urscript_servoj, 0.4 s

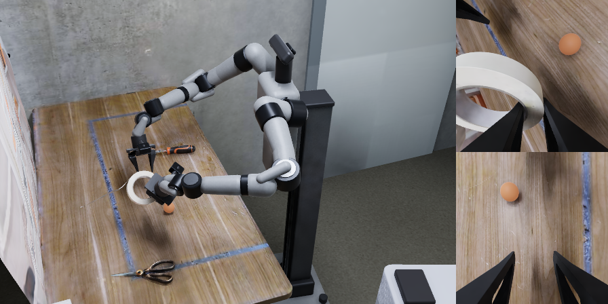R joints -46 23 -44 -92 -8 32 -77, 552 23 117, -8 47 -88, 98 18 0, 48. L joints -18 71 -16 -112 -7 -24 -55, 528 210 138, 31 -55 -78, -72 40 -57, 23. Torso joints 680. Base. Camera 536 1582 1247, -16 -81 -56, -98 19 0
servoj([-0.8033, 0.4085, -0.7646, -1.6054, -0.1379, 0.5602, -1.3455]) # right
rq_move(118) # right
servoj([-0.3184, 1.2355, -0.2745, -1.9594, -0.1233, -0.4166, -0.9528]) # left
rq_move(191) # left
set_torso([0.680])
set_base([0.000, 0.000, 0.0000])

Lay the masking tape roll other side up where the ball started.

rq_move(119) # right
rq_move(204) # left
set_base([0.016, -0.012, -0.0341])
